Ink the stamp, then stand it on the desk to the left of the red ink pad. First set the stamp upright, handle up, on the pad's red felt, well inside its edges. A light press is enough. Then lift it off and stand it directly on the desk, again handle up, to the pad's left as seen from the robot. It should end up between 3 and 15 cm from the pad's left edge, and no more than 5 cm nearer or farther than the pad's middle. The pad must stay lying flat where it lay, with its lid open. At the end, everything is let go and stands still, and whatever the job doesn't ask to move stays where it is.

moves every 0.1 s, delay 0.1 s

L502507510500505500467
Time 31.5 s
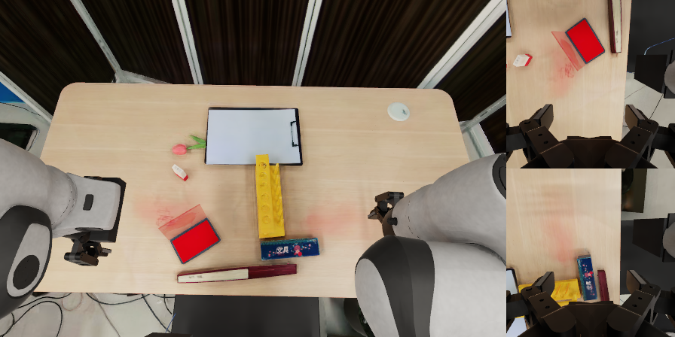C568 R558645268499600499495499400085e552561150 L432644275501600501497501400085e428561156

L505515521500510500467
L508529536499515500467
L511542547498517500482
L513551558496518501500
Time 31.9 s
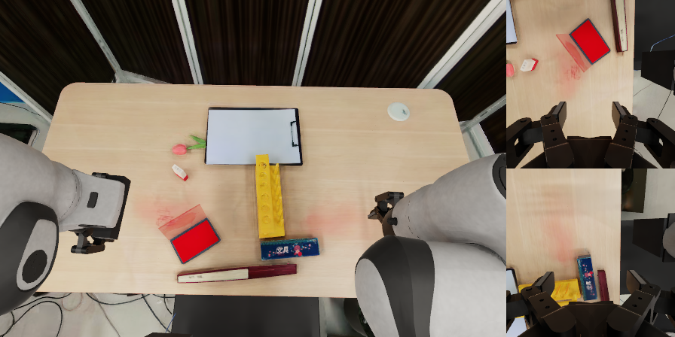C568 R558645268499600499495499400085e552561150 L433647280501600504489504401053e428559161

L514554565496518501500
L514554570495519501500
L513553573496519501500
L512552573496519501500
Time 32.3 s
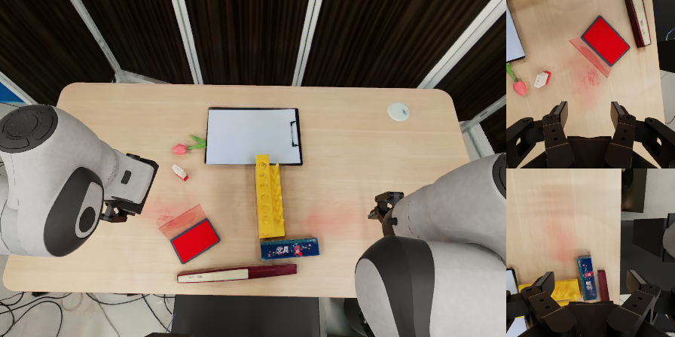C568 R558645268499600499495499400085e552561150 L438660296501600503472504404052e428553183

L512553573497518501500
L512554569497518501500
L512555567497518501500
L510552556498518501500
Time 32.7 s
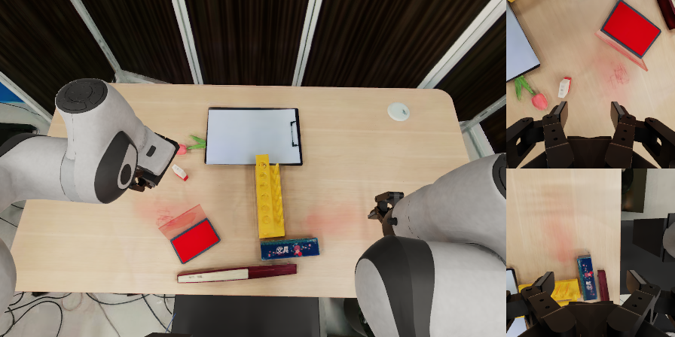C568 R558645268499600499495499400085e552561150 L441672312501600502458502409052e431554206

L509550548498518501500
L506541533499513501500
L504533522499508500500
L503521513499505500500
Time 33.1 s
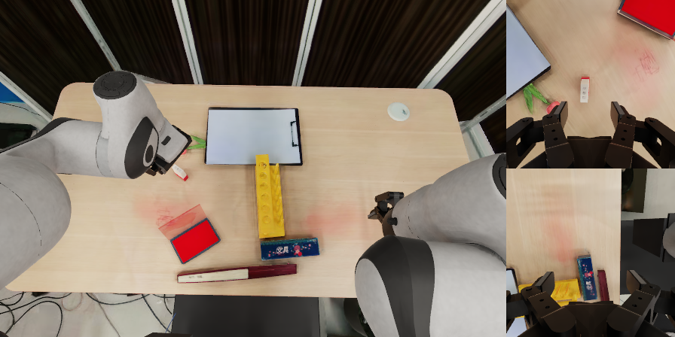C568 R558645268499600499495499400085e552561150 L444687327500600500443500418052e433560226

L502512508499503500500
L502506506
L502504505
L501505504
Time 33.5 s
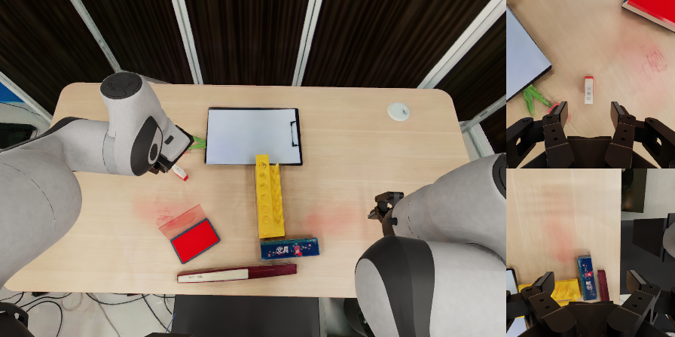C568 R558645268499600499495499400085e552561150 L444689329500600500442500419052e434562230

L501505503
L501506502
L501505502
L501504501
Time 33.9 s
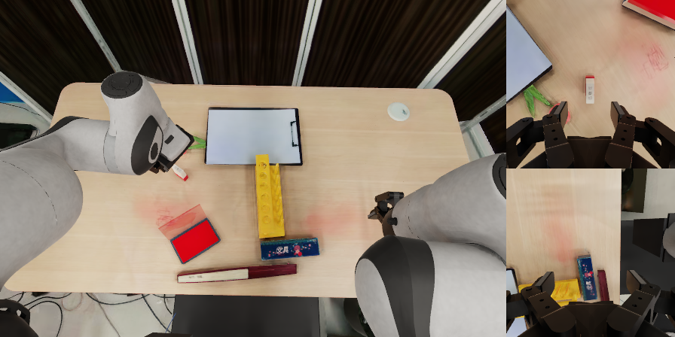C568 R558645268499600499495499400085e552561150 L445690329500600500441500420052e434562231

hold
hold
hold
L500498499
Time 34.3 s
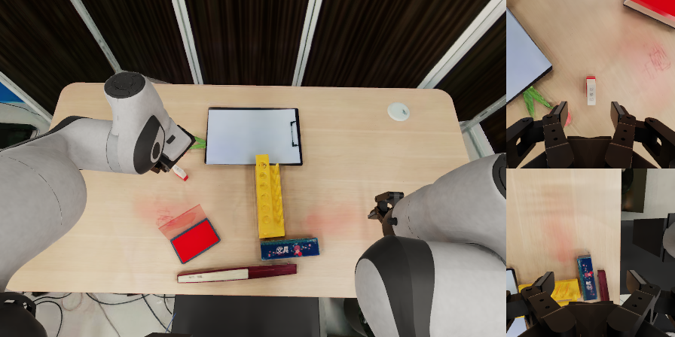C568 R558645268499600499495499400085e552561150 L445691329500600499440499420052e434563232

L500498499
L500498499
L500498499
L500498499
L500498499
L500499498
L500512498
L500524497
L500524497
L500532498
L500533500
L500533500
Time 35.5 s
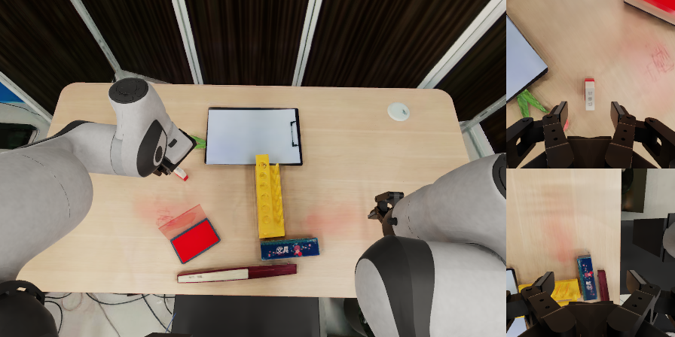C568 R558645268499600499495499400085e552561150 L445695329500600499440499420052e434564234

L500530500502499500500
L500522500
L501518500
L501515500
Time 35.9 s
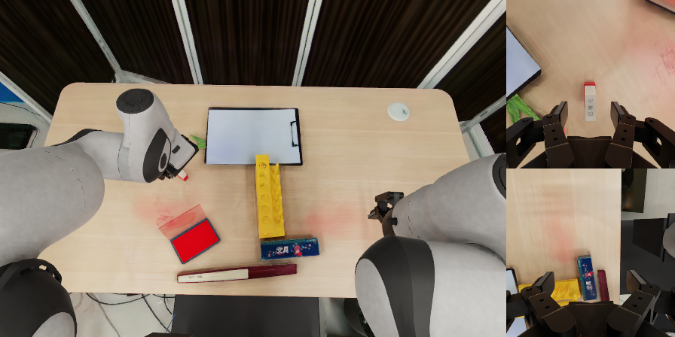C568 R558645268499600499495499400085e552561150 L445704329500600499440499420052e435567239

L501514500
L501515500
L500514500
L501514500
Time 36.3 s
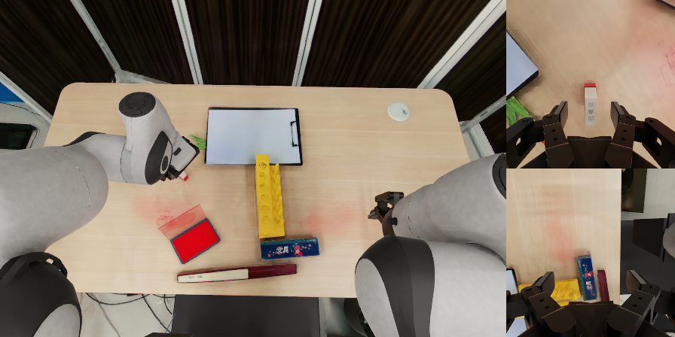C568 R558645268499600499495499400085e552561150 L445706329500600499440499420052e435569240

L501514500
L501512500
L501510501
L501507501
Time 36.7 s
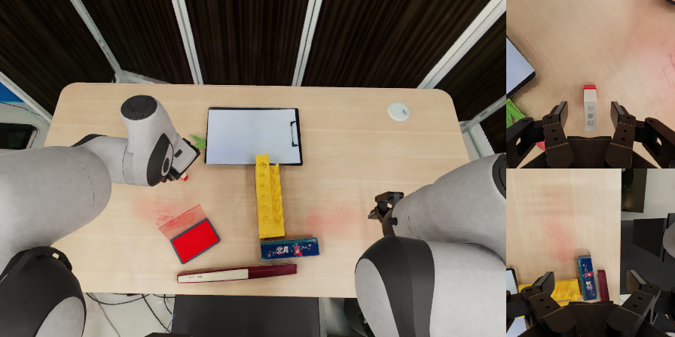C568 R558645268499600499495499400085e552561150 L445708329499600499440499420052e435569241

L501506501
L501505501
L501505501
L501505500
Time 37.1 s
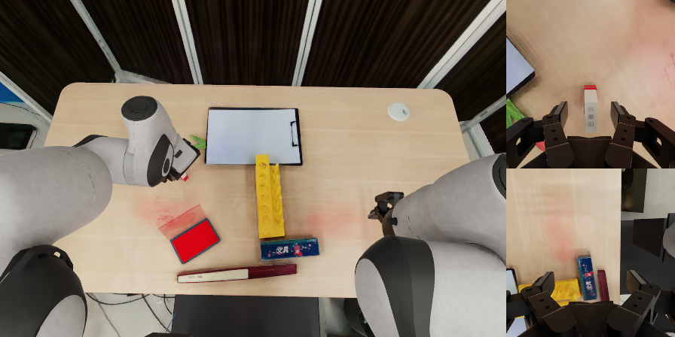C568 R558645268499600499495499400085e552561150 L445709329499600499440499420052e435570242

L501504499
L501503499
hold
hold
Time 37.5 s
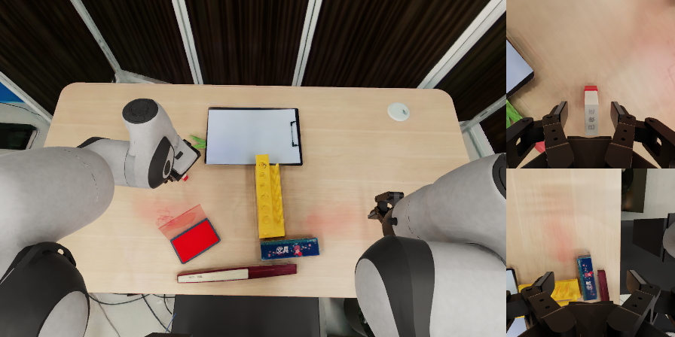C568 R558645268499600499495499400085e552561150 L445710329500600500440500420052e436570242

hold
hold
hold
hold
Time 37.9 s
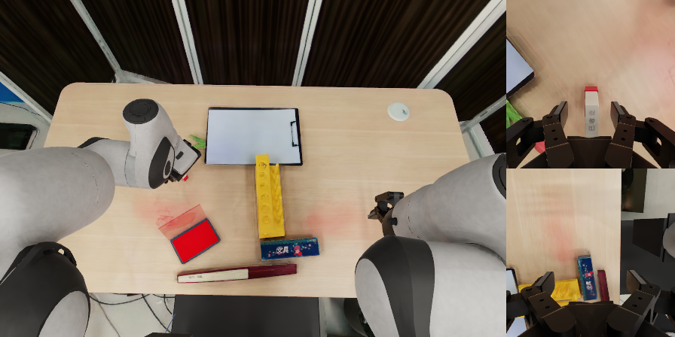C568 R558645268499600499495499400085e552561150 L445710329500600500441500419052e436570242

L500499500500499500460
L500499500500499500460
L500499500500499500460
L500499500500500500463
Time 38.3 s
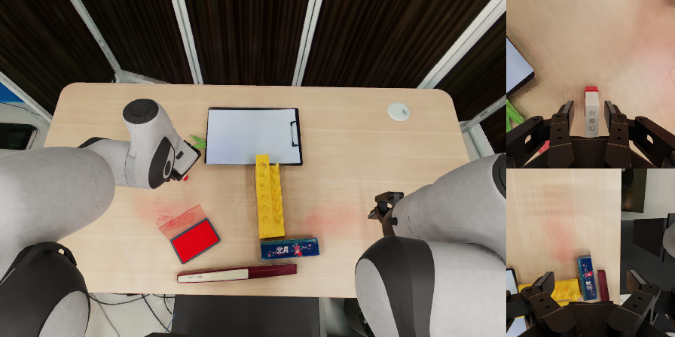C568 R558645268499600499495499400085e552561150 L445710329500600500441500419037e436570242

L499499500500500500478
L499499499500500500485
L499499499500500500485
L500499499500500500485
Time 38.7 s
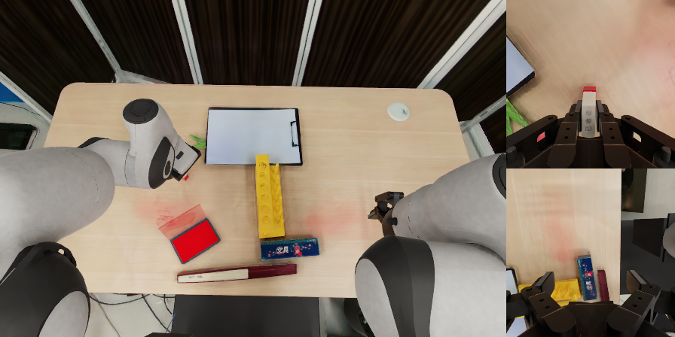C568 R558645268499600499495499400085e552561150 L445710329500600500442500419015e436570242

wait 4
L504490498
L508482496
L521476491
L531473484
L534475480
L537478475
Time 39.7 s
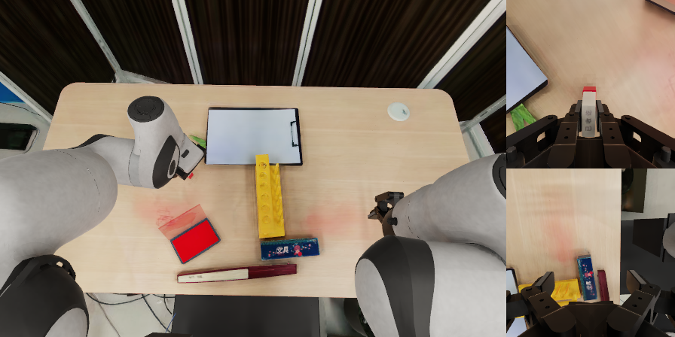C568 R558645268499600499495499400085e552561150 L451706328500600502442501419015e437568239

L537480472
L537481470
L528484475
L526483472
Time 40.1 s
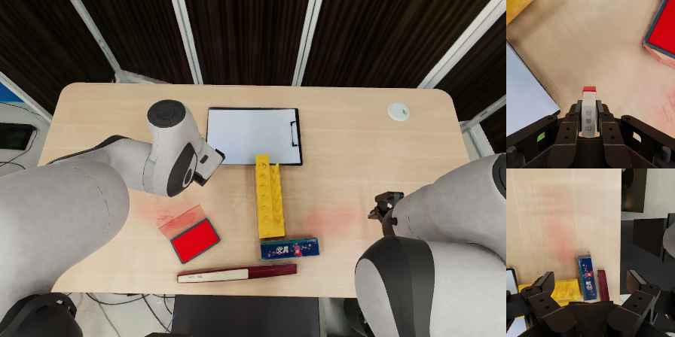C568 R558645268499600499495499400085e552561150 L463701322501600501442502418015e440565234

L525483470
L527482466
L522484470
L518485464
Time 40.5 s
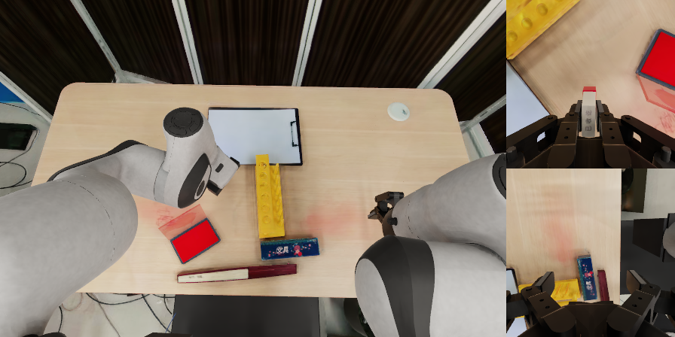C568 R558645268499600499495499400085e552561150 L471698316501600501442502418015e441562229

L513485459
L510486453
L506487461
L495490460
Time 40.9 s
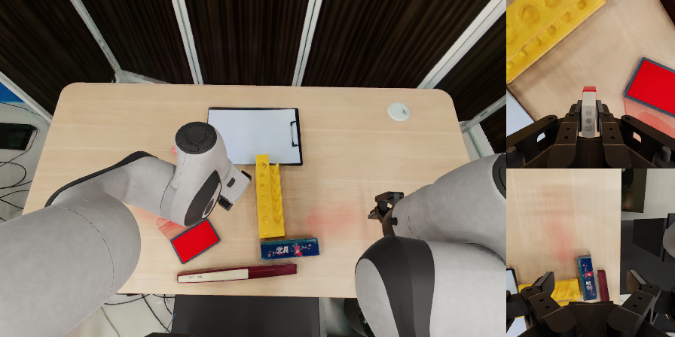C568 R558645268499600499495499400085e552561150 L478695305501600500442501418015e441559222

L485493459
L478496455
L481496463
L475499466
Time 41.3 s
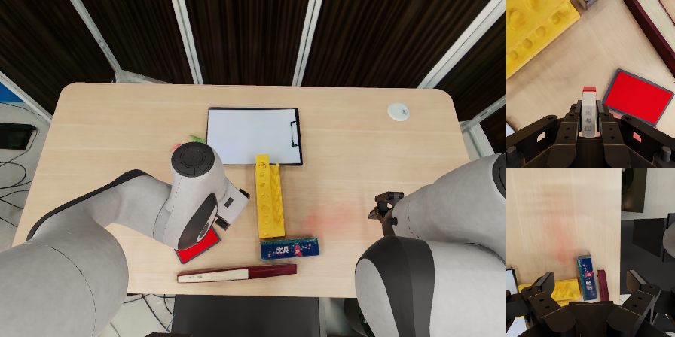C568 R558645268499600499495499400085e552561150 L476695295500600499442499418015e439556215

L471502470
L467505473
L469504478
L472505484
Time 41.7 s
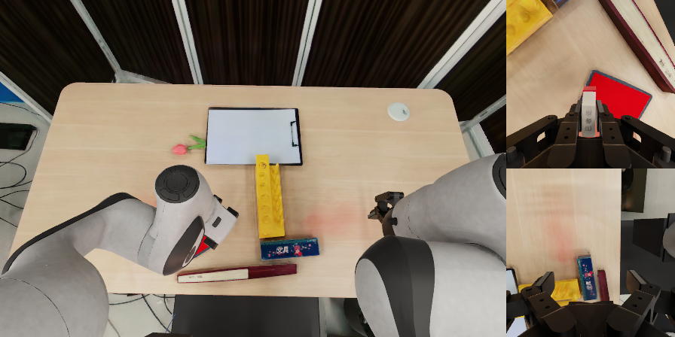C568 R558645268499600499495499400085e552561150 L469697284500600499443499418015e436554208

L476504489
L479504492501503500490
L482504494501503500490
L484503496501503500490
